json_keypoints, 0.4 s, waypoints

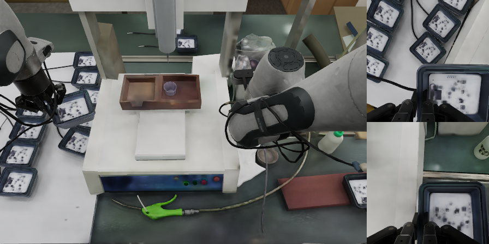R 467 -212 235, 23 1 -97, 7 -100 1, 11. L 458 367 302, 0 0 -100, 42 -91 0, 11. Camera -18 -18 947, 56 0 -83, 0 -100 0
{"right": {"points": [439.4, -213.7, 351.2, 466.4, -196.8, 234.5, 468.5, -228.1, 234.6]}, "left": {"points": [457.7, 366.1, 422.4, 464.2, 352.4, 302.4, 451.0, 380.6, 302.5]}}

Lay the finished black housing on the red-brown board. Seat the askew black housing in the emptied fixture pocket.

{"right": {"points": [414.4, -340.0, 292.9, 442.5, -328.4, 176.4, 444.0, -348.4, 176.5]}, "left": {"points": [489.7, 270.0, 439.2, 498.0, 264.2, 319.2, 481.9, 276.7, 319.2]}}
